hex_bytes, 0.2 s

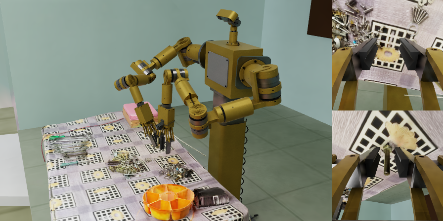R -52 842 1780, 38 90 -23, 52 0 86, 26. L -6 789 1597, -3 100 -1, -57 -1 83, 39. Camera 867, 0 34 94, 100 0 0

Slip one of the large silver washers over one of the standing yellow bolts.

803804800800800800AB480080080080080080093D
